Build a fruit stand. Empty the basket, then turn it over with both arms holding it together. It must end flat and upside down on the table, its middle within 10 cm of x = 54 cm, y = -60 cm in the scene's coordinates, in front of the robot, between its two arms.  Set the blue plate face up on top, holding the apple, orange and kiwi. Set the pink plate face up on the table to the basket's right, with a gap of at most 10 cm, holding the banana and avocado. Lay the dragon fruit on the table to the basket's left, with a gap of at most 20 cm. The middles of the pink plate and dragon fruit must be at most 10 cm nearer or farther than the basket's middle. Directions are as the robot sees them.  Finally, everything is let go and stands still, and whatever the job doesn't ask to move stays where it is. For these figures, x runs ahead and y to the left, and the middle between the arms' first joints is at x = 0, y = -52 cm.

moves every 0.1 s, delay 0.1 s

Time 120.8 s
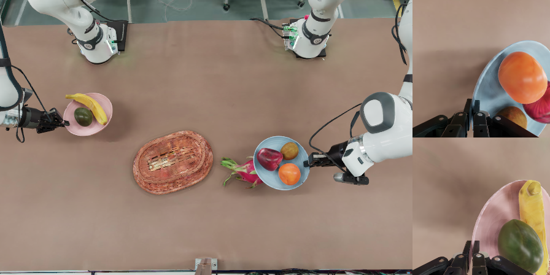C569 R357729345544587520575452544003e359602425 L581720305452588502412452499003e638615412

R509521424504501501497 L430494512498497501497
R509527426504501500497 L430493511498497501497
R509533427504501500497 L430493510498497501497
R508542436504501500497 L430494510498497501497
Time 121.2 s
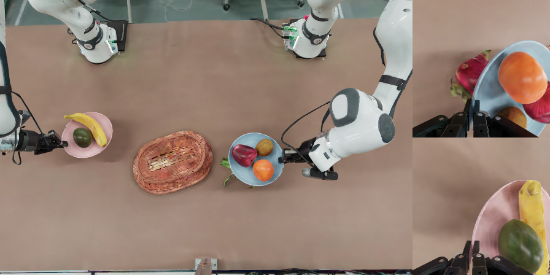C569 R359730324544588519577452542003e362612410 L559720308452588502412452499003e630615410

R508550444504501500497 L431495508498497501497
R509555459504500500497 L431497507498497501497
R509556471504499499497 L432499504498498501497
R509551482504499499497 L430499501
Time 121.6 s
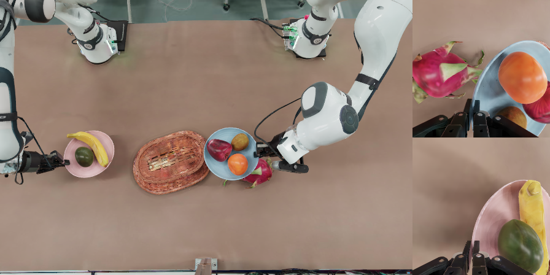C569 R359740309543588519578453540003e363624398 L538719313452588501412452498003e622615409

R509545489503499499497 L429499499
R508538493503499499497 L427500497499498502497
R508533495 L426500497499498502497
R508529495e495520488 L425503496498498502497
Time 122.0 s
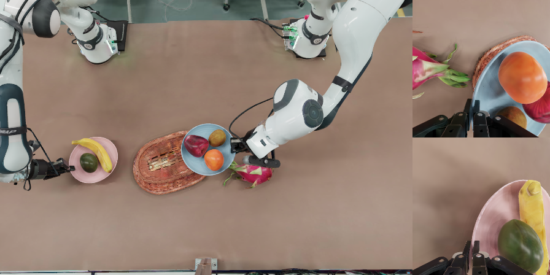C569 R359750307543588521579452539003e363632392 L517719317452588502412452499003e613618407

R508528495e495518490 L425505496498497502497
R508527495 L428512496498497502497
R506527496 L432519496498498502497
R506524497 L445526493498498503497
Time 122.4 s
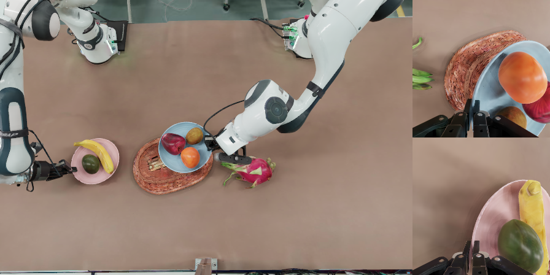C569 R360753306544587521578451539003e362633391 L496721320453588501412453498003e602625404

R506522497 L457531491498498503497
R506520497 L472531488498498503497
R506519497 L482528487498498503497
R506519497 L489522488498497502497
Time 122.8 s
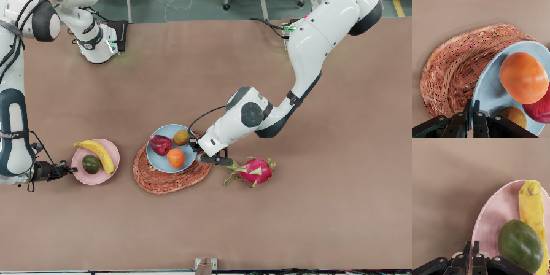C569 R360753306544587521578451539003e362634391 L484732321453588502412453499003e594633400

R506520498 L492516489498498502497
R505518498 L493511490498498502497
R503514498 L493508491498498502497
R501507498 L493505492498498502497
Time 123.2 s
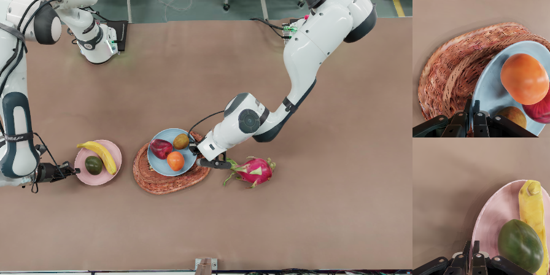C569 R361757306544587522578451539003e362636390 L484738320453588502412453497003e593638398

L493504492497499502497
L493502492497499502497
L493500493497499502497
L493500493498499502497
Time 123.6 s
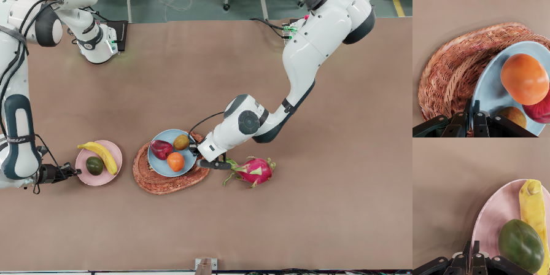C569 R362758305544587523578451539003e362638389 L484740320453588501412453497003e592639398

L493500493498499502497
L493500493498499502497
L493500493498499502497
L494500494498499502497
L496500495
L498499497
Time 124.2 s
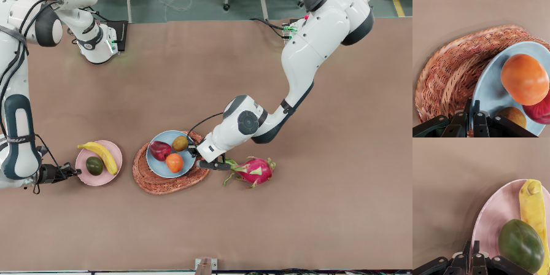C569 R362758305544587523578451539003e362638389 L482740319451587500413451497003e592640398

hold
hold
hold
hold
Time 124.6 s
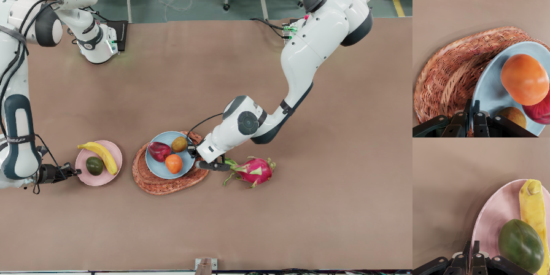C569 R362758305544587523578451539003e362638389 L482740318451587499413451497003e592640398

hold
R499500501500500500518 L501499501500500500518
R499500501500500500518 L501499501500500500518
R499500501500500500518 L501499501500500500518
R500500502500500500505 L501500502500501500505
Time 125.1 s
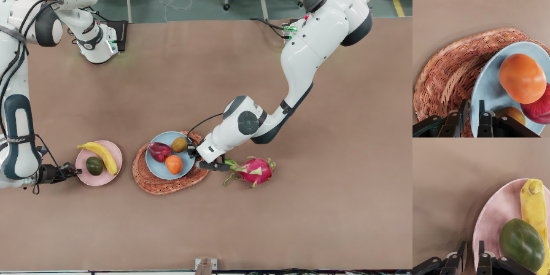C569 R361758305544587522578451539019e362638389 L482740317451587499413451497018e592640398

R496490500 L507491503
R491480498 L512482503
R482461493 L523463503
R474443491 L533448505
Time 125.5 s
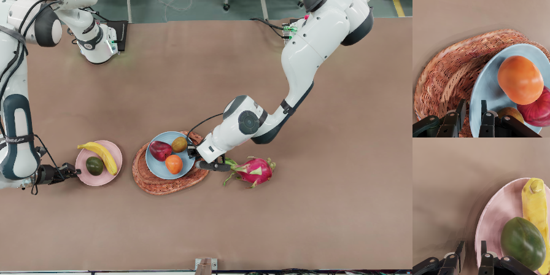C569 R360757303543588521578452539021e361637389 L482738316450587498413450498021e593639398

R470430491501500498540 L542438510502501499540
R468424491501500498540 L548434515503501498540
R474433493502500498540 L544445518504501498540
R480446496502500498540 L538457520504501498540
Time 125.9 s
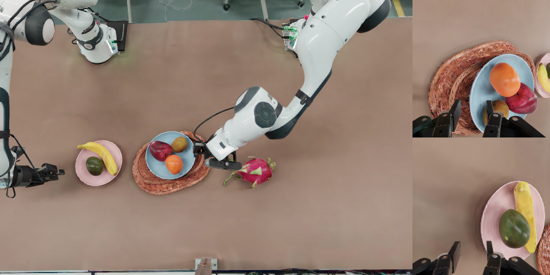C569 R350740298543588520579452539042e356635390 L491720313450586496414450498041e599629401

R491467500502499499537 L525477520503501499537
R498484503502499499525 L514492518503501499526
R503493506502498499512 L507501517503501500513
R504496507 L504504515504501500500
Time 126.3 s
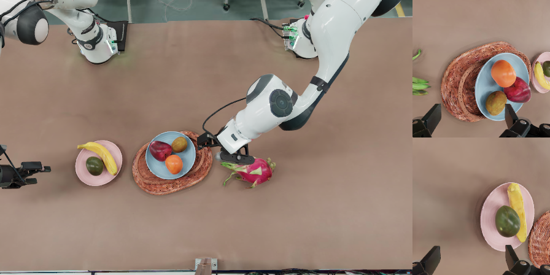C569 R346730296544588520579452539085e353635391 L498711315451587496413451498084e603621406

R504497507 L504502512503501501500
R504497506 L504500510503501501500
R503497505 L504499508
R501497503 L504498506
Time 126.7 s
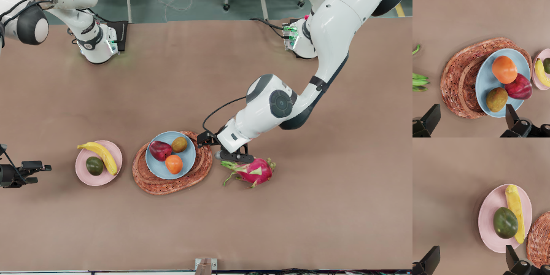C569 R346730297545587521578451539085e353635391 L498712317451587498413451498085e604621406

R500498502 L503498505
R499498501 L502498503
L501499502
hold
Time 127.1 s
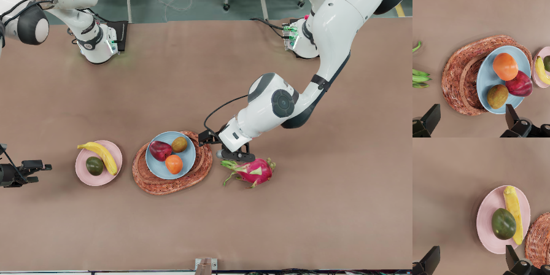C569 R347729298544587522578450539085e353634391 L499712318451587499413451497085e605620407

hold
hold
hold
hold
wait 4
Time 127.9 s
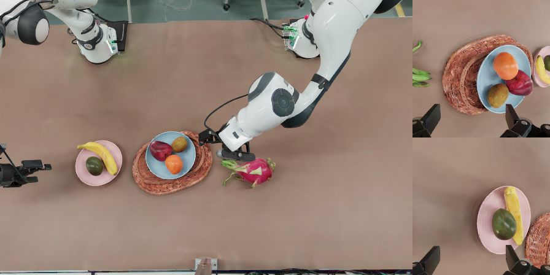C569 R347729298544587522578451539085e353634391 L499712319451587499413451497085e605620407

hold
hold
hold
hold
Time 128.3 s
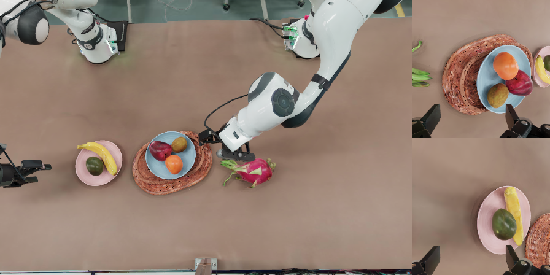C569 R347729298544587522577451539085e353634391 L499712319451587499413451497085e605620407

hold
hold
hold
hold
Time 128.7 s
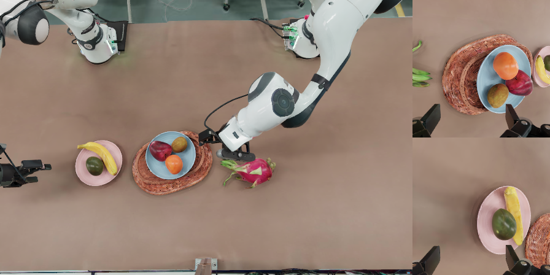C569 R347729298544587522577451539085e353634391 L499712319451587499413451497085e605620407

hold
hold
hold
hold
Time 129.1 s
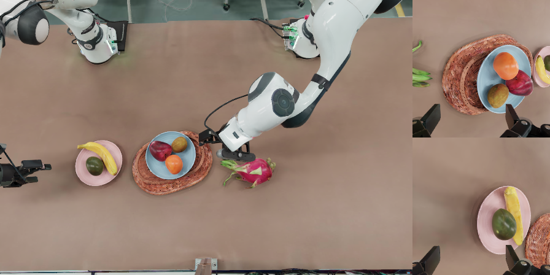C569 R347729298544587522577451539085e353634391 L499712319451587499413451497085e605620407

done
